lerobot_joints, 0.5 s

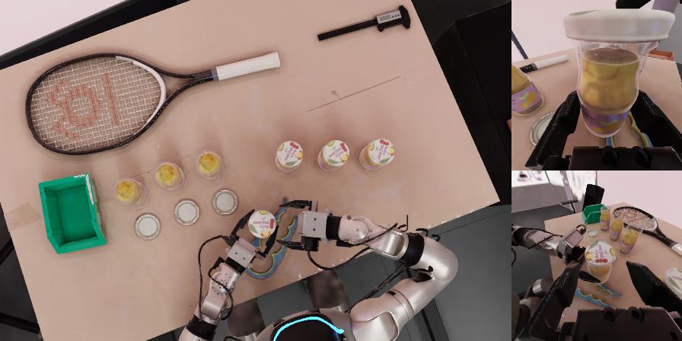R joints -31 -72 7 -40 79 46 17, 242 -40 183, 36 83 -42, 92 -40 -1, 70. L joints -10 39 -33 -25 -30 7 -8, 260 -4 94, 62 -78 -8, -79 -62 1, 60. Camera 250 20 1392, 10 -3 -99, -32 -95 0
{"right_j1.pos": -31.0, "right_j2.pos": -71.6, "right_j3.pos": 7.4, "right_j4.pos": -40.2, "right_j5.pos": 78.7, "right_j6.pos": 46.1, "right_j7.pos": 16.8, "right_grip.pos": 86, "left_j1.pos": -9.9, "left_j2.pos": 39.0, "left_j3.pos": -33.0, "left_j4.pos": -24.8, "left_j5.pos": -30.3, "left_j6.pos": 7.2, "left_j7.pos": -8.4, "left_grip.pos": 74}

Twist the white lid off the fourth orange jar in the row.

{"right_j1.pos": -39.9, "right_j2.pos": -61.7, "right_j3.pos": 18.4, "right_j4.pos": -39.2, "right_j5.pos": 76.2, "right_j6.pos": 49.6, "right_j7.pos": 8.1, "right_grip.pos": 86, "left_j1.pos": -9.9, "left_j2.pos": 38.9, "left_j3.pos": -33.0, "left_j4.pos": -24.8, "left_j5.pos": -30.2, "left_j6.pos": 7.1, "left_j7.pos": -8.4, "left_grip.pos": 53}
